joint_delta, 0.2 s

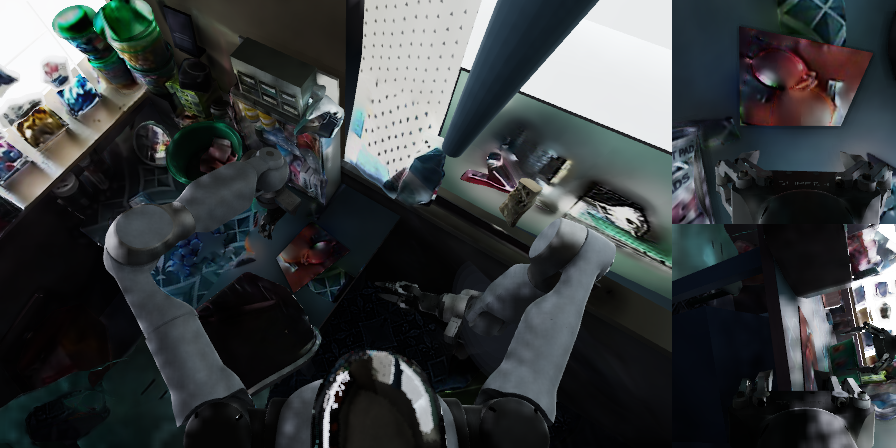R joints -156 -61 36 101 -3 2 62, 365 -71 36, 34 88 -33, 33 22 92, 51. L joints 148 56 -83 -76 -18 -3 64, 540 204 77, -3 -3 -100, -77 64 0, 96. Camera -3 34 1269, 42 1 -91, 0 -100 -1

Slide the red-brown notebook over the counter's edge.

R490500501481484499516495 L501501504490514513486495
